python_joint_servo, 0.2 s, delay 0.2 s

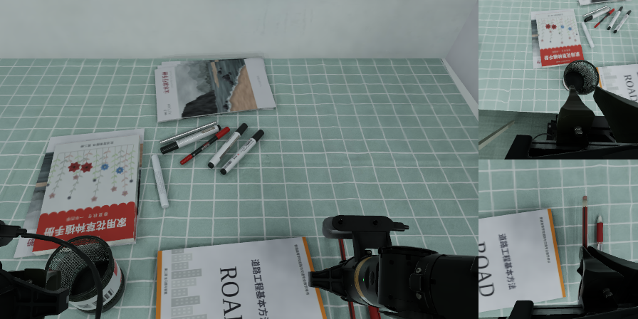R joints 53 84 -32 -35 32 82, 207 -144 37, 36 -3 -93, -5 -100 1, 6. L joints -35 35 -31 23 61 -40, 165 271 156, 56 -3 -83, -2 -100 2, 36. Camera 18 29 568, 63 -1 -78, -1 -100 0
right.servo_j([0.918, 1.474, -0.563, -0.607, 0.559, 1.432])
right.gripper.move(0.006)
left.servo_j([-0.616, 0.613, -0.534, 0.396, 1.072, -0.697])
left.gripper.move(0.036)

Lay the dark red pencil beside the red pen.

right.servo_j([0.937, 1.541, -0.509, -0.749, 0.463, 1.613])
right.gripper.move(0.000)
left.servo_j([-0.621, 0.605, -0.535, 0.410, 1.089, -0.703])
